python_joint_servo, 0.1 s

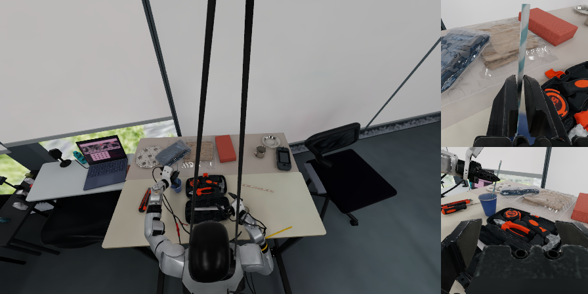R joints 0 -25 -7 -55 32 50 19, 266 -63 165, 75 65 -12, 65 -76 0, 81. L joints -54 47 -16 34 -38 26 -32, 461 186 141, 82 -46 -34, -49 -87 0, 5. Camera -110 -23 994, 66 -5 -75, -7 -100 0
right.servo_j([-0.007, -0.443, -0.117, -0.967, 0.567, 0.879, 0.331])
right.gripper.move(0.081)
left.servo_j([-0.943, 0.822, -0.281, 0.585, -0.666, 0.452, -0.564])
left.gripper.move(0.005)

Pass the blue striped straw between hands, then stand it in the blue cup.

right.gripper.move(0.082)
left.servo_j([-0.940, 0.820, -0.282, 0.580, -0.666, 0.456, -0.557])
